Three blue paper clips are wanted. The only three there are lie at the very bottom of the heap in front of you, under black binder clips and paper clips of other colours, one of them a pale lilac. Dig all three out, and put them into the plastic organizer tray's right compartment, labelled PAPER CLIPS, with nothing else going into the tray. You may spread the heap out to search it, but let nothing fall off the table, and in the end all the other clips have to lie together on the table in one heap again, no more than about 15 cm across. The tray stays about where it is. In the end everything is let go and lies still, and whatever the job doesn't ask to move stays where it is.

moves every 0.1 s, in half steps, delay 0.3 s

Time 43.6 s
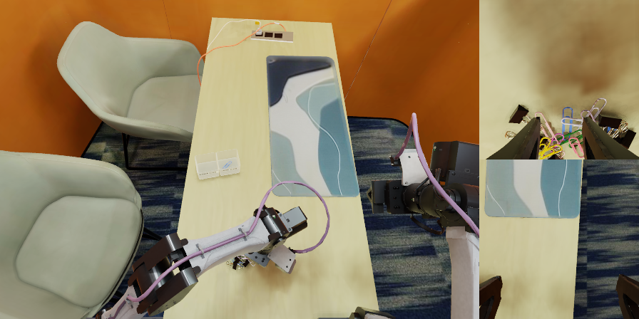C560 R586653314500589546600499503090 L516717295496600502449500414031

L499494490
L499494492
L501494492
L500492494
L500492494
L500492494
L500492494
L500492494
L502492496500502494494
L504494500501504490494
L500512498501504492490
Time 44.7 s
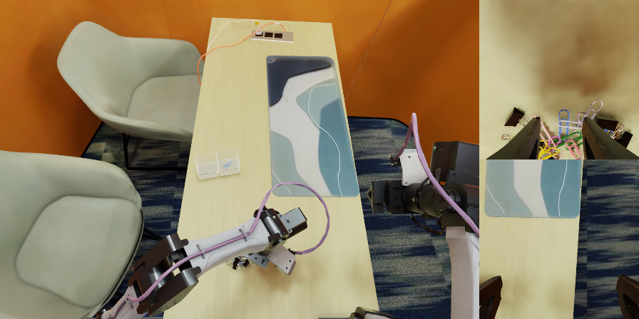C560 R586653314500589546600499503090 L516717294496600501449499414031

L502524498500504494494
L508522501500504494500
L512516505502502494500
L511518507
L506524504500502498500
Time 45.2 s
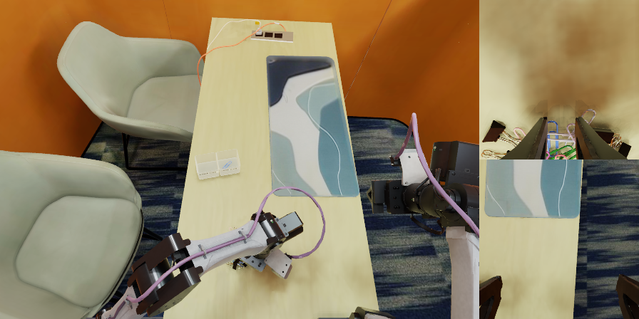C560 R586653314500589546600499503090 L514722292495600499448496415020

L497506514502500496500
L492488523505498492500
L484488523502498494500
L476488526
L482488525
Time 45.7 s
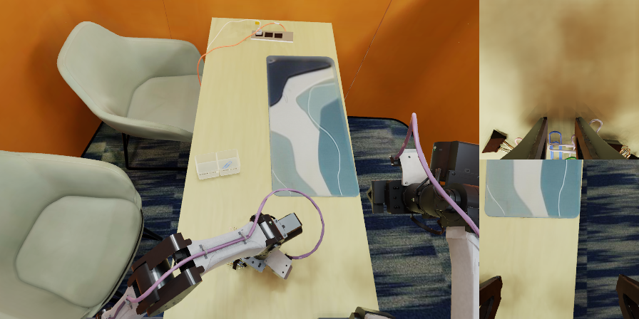C560 R586653314500589546600499503090 L515724293498600500447499415020

L491488517
L501496508504500500500
L506504500504500504500
L506504500
L504504504
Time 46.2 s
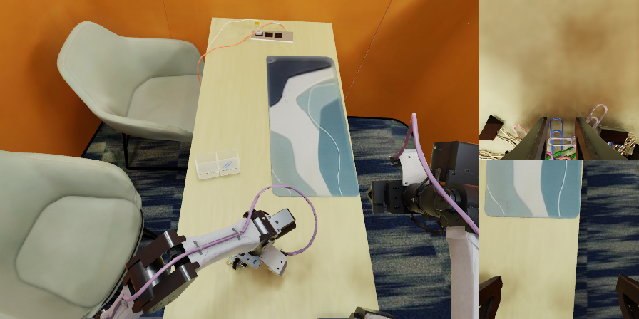C560 R586653314500589546600499503090 L512724295498600499448498415020

L501504508
L501502510
L501502510
L501504510
L501504510
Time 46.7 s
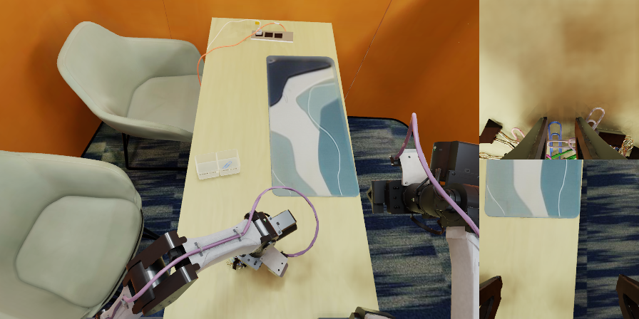C560 R586653314500589546600499503090 L512724294498600499447499415020

L501504510
L501504510
L501502510
L499502510
L498502506
L498504504
L498502504
L498502504
